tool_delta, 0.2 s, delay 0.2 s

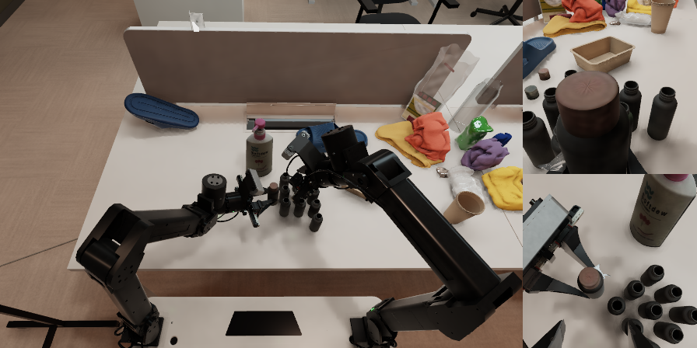R 96 591 399, -51 74 43, 64 -1 77, 39. L 42 727 420, 92 23 31, 32 -1 -95, 31. Camera 863, 1 82 57, 100 -2 0

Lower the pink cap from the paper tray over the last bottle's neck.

R492505466496514505501 L499545526517501497469
